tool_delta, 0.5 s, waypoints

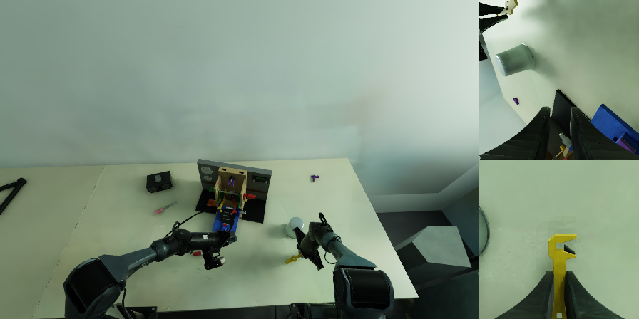R 265 889 274, -2 100 -1, 41 0 -91, 9. L -23 812 300, 72 64 28, -67 74 2, 19. Camera 936, 1 75 66, 100 -1 0

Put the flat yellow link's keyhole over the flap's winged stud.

R409466493493460563491 L500500500500500500499
